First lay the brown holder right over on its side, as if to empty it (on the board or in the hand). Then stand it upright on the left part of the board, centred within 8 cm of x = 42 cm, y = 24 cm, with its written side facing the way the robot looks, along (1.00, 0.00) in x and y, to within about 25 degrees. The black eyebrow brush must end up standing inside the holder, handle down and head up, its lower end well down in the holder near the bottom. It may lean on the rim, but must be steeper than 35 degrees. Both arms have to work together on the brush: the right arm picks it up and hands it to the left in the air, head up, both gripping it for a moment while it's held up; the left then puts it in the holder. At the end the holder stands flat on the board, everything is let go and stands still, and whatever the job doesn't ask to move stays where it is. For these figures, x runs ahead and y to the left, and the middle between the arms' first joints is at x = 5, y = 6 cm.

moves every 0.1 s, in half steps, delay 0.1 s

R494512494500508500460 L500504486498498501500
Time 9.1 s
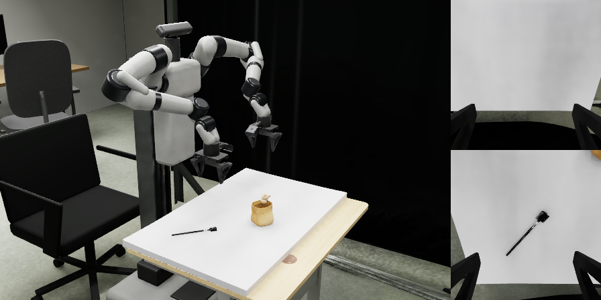C520 R488673643497600502582504443089e416585625 L539670716500600500417501556089e528584791

R487522484500516500460 L499508474497496502500
R471554471500534500461 L494518437492492506500
R460578455497548499481 L492526409488490508500e539556436
R441600443498558504500e488546496 L487532384485490510500e539572418
R436606447499562503500e487548499 L487530372482490509500
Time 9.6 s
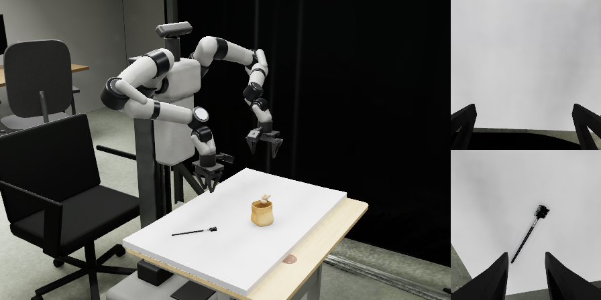C520 R484684638501600502565501424035e414591624 L538674701497600493414501551089e533593782

R448590451498554501500 L485532366481488511500
R455578458498544501500 L478540373483488514500
R464554476501530502500 L478538373484488513500
R476534482500520500500 L482534372483488511500
R492514488499510498500 L483528389485490510500
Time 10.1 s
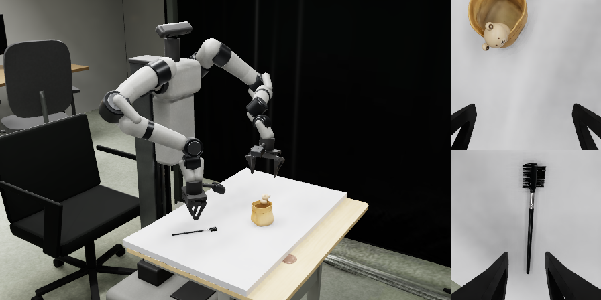C520 R473703629500600501532501405035e412601624 L536681669490597477409501542089e536613761

R497504488 L487524408487490509500
R497500492 L492516438492494506500
R497500492 L495510460494496502500
R497500492 L501506483
R498500494 L504504495
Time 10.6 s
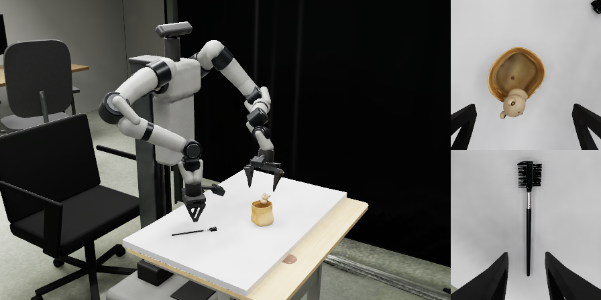C520 R473704628500600501530501404035e412602624 L533685652487594469407500537089e533623748

L506504501
L506502501
L506502501
L506502501
L506502501
L503502501
hold
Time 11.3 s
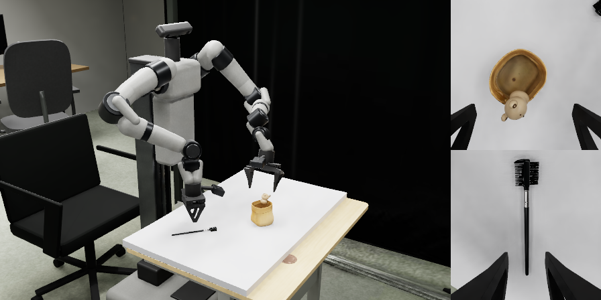C520 R473704627500600501529501404035e412602624 L534686651488594468407500537089e533624747

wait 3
R491510497 L503502498500498500500
R484522494 L504504495500496500500
R471536493 L503512491501494502500
R468544492 L501520487501492502500
R476542497 L499526488
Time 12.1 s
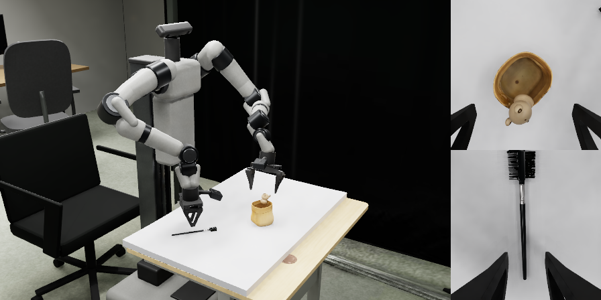C520 R470708625502600500528500404035e411603625 L535687649488594468406500534089e532625746

R487536502 L495528489
R500524507 L494524492
R505516511 L494520492
R505512511 L494512494
R503510508 L495508496
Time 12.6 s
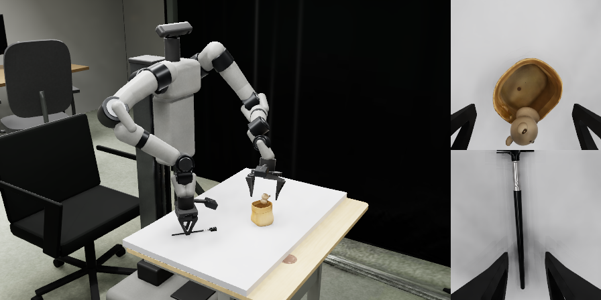C520 R467715624500600500528500404035e410606625 L535693647489594468405500531089e530628743

R506508508 L496504498
R506506508 L496502498
R503504508 L496502501
R503502508 L496502501
R503502505 L496502501
R503502505
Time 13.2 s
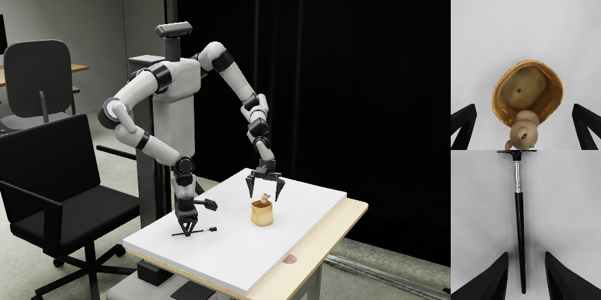C520 R467716624500600500528500404035e411607625 L535694647489594468405500531089e529629742

R503502505
hold
hold
hold
R499500503501500502465 L499504498
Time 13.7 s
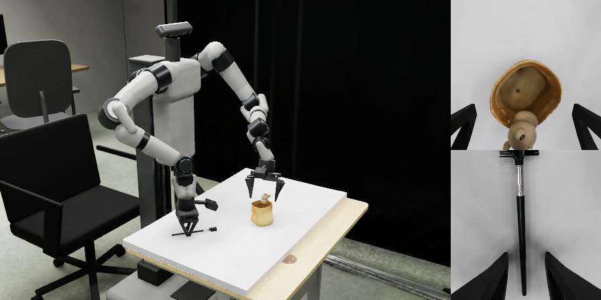C520 R467716625500600500528500404035e411607625 L535694647489594468405499531089e529629742

R499502506500500500465 L498510497
R498500504500500500480 L496522493
R497500502 L494532492
R497500502 L493534490
R497500502 L492532488
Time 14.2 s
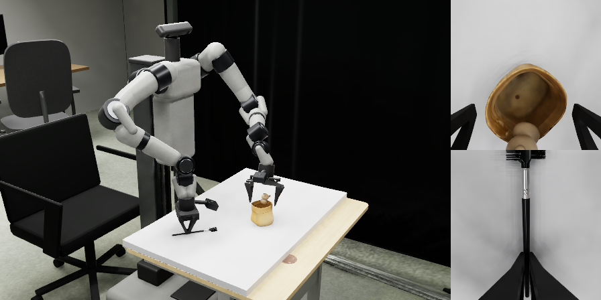C520 R467716625500600501528501404005e411607625 L534698646489594468405500531089e528631741

R497500502 L496522491
R497500502 L496514493
R497494502 L499506496500500500460
R498486501 L501502497500500500460
R500464500 L500500500500500500460
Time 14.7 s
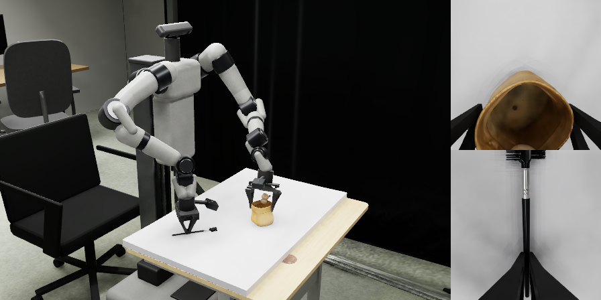C520 R467716626500600501529501404005e411606625 L533703644489594468405500532077e526632739

R499446496 L501500502500500500460
R502430489 L500494500500500500460
R504424488 L501486502
R502440492 L502470503
R499460491 L500452500
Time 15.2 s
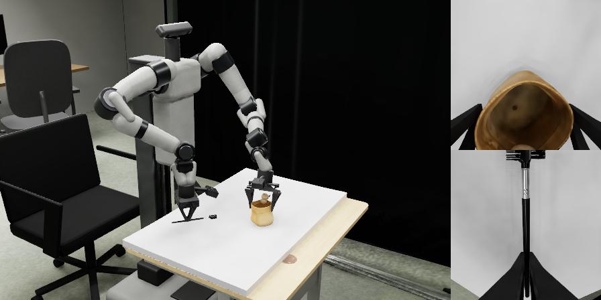C520 R467704627500600502529501404005e409598625 L533702644489594468405500532077e526632739

R497480495 L506454498
R499490498 L504466499
R500494500 L502482503
R500494500 L502490503
R502494499 L502494503
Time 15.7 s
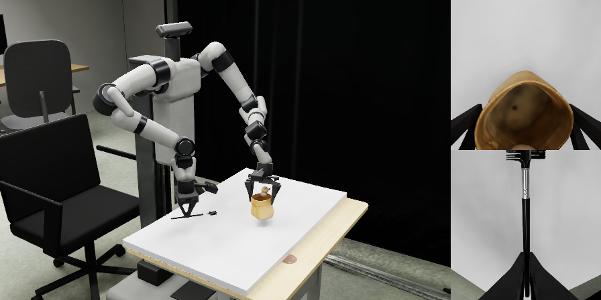C520 R467700626500600501529501404005e408595625 L533695644490594467405501532077e528630739

R502494499 L503492501
R500496500 L503494501
R500498500 L502496499
hold
hold
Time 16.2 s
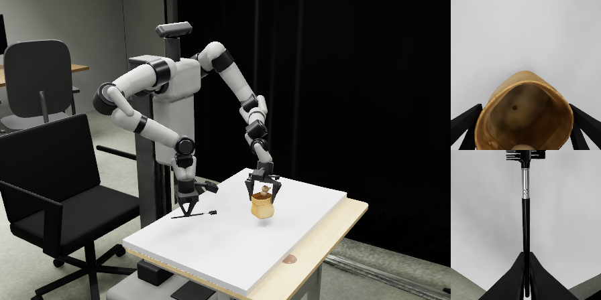C520 R467700626500600501529501404005e408595625 L533694644489594468405500532077e528629740

hold
L500496500493504497490
L500492500487508492490
L499486503476520482490
L497484507466528475490
L499484513463532470490
L502484513463532467490
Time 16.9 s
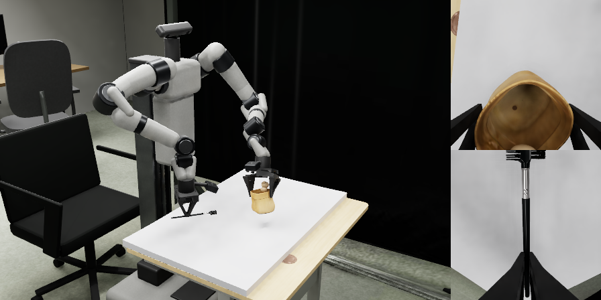C520 R467700626500600501529501404005e408595625 L532688643494587450413520545077e530629750

L501480512464532461490
L501476509463530460490
L497476509465530458490
L498478511468528456490
L497474509469526453490
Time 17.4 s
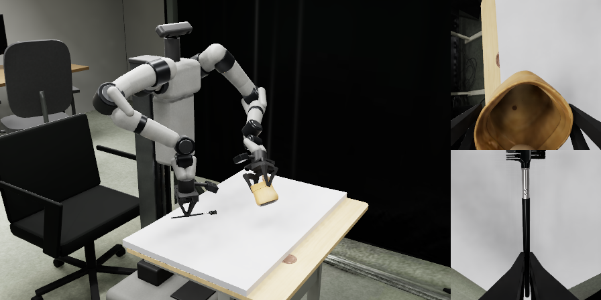C520 R467700626500600501529501404005e408595625 L532682645503567426442562553077e531626765

L496470508469526451490
L497466507470524448490
L500468507472522447490
L499472510473518446490
L500474514475516445490
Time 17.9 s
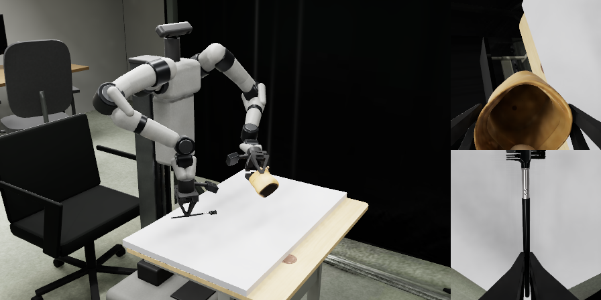C520 R467700626500600501529501404005e408595625 L531674646510541409488591540077e531622770

L498474516478512442490
L503472515479508440490
L504472517482506440490
L502474521485504438490
L505476526489502437490e496500515
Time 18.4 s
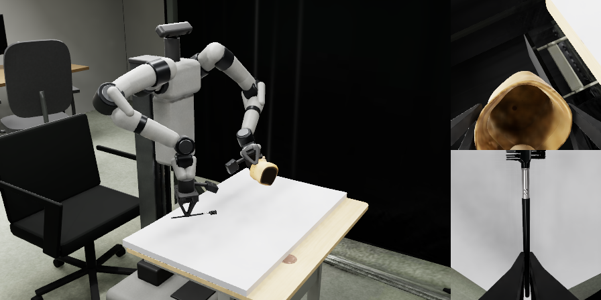C520 R467700626500600501529501404005e408595625 L531667650518517403540589523077e531620772

L506478530494498437490e495496518
L514492543508492440490
L507500550517492443490
L524502558532492450490
L531506561543494457490
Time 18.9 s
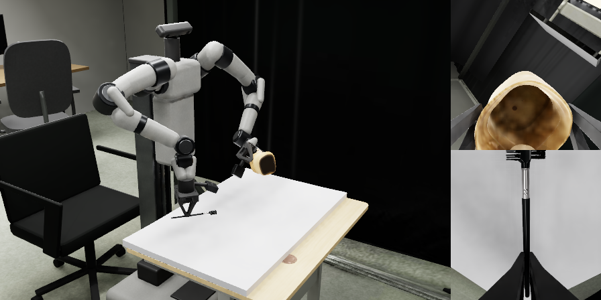C520 R467700626500600501529501404005e408595625 L533665660527511404579555528077e531614776

L529514562551498468490
L527518562556502479490
L526524560560504489490
L529524558560506493490
L528526553561508498490
